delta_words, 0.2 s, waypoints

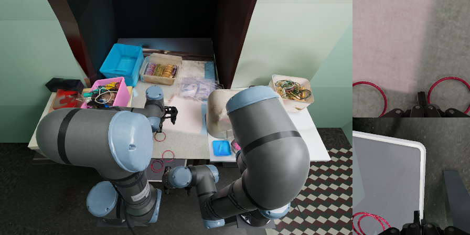R -64 968 244, -26 95 19, -2 19 -98, 3. L -96 906 514, 0 100 0, 3 0 -100, 0. Camera 921, -1 84 55, 100 1 0

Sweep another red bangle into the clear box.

R down 1 away 1 tipaway 0 close 3 L near 70 tipaway 0
